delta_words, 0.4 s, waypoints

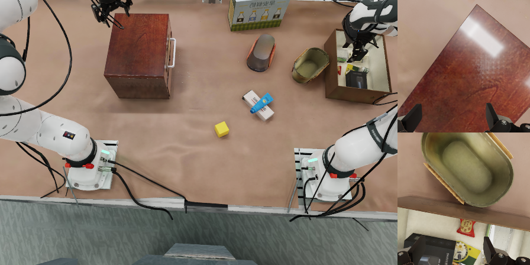R 684 919 715, -1 100 -3, 0 3 100, 82. L -327 749 749, 0 100 0, 80 0 60, 88. Camera 1080, 0 94 34, 100 0 0

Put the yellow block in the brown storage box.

R left 157 down 4 near 87 tipaway 2 ccw 6 tipright 1 open 1 L right 0 open 1
